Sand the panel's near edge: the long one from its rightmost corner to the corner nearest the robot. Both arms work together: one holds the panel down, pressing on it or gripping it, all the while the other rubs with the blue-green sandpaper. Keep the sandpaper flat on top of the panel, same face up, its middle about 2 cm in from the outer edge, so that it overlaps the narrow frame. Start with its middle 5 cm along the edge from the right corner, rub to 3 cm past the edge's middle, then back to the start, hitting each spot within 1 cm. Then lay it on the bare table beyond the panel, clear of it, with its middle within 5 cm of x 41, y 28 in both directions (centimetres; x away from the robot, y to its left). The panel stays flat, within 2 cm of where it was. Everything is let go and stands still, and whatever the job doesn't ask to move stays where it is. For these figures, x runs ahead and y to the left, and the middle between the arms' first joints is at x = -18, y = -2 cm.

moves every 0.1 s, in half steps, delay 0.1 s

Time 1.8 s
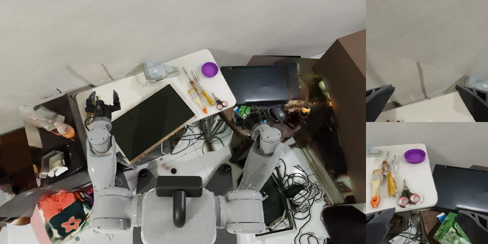C569 R565786373477558578596503526080e552779257 L402765387486524596599507513079e417776249

L472514485501476487500e480490487
L471522480500474486500e481490488
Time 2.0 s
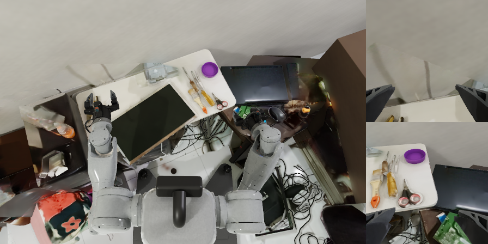C569 R565786373477558578596503526080e552779257 L398766385479523595598501522079e415775248

L472532475495474484500e480490487
L474540469492474484500e479490489
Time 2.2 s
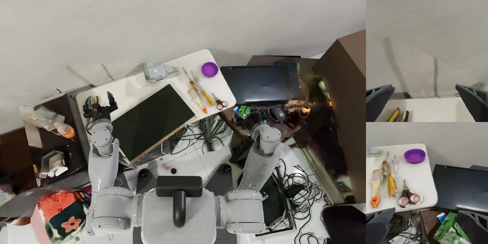C569 R565786373477558578596503526080e552779257 L395769383471526592595496532079e413775247

L473544465490474485500e481490488
L476554458486474485500e481490488
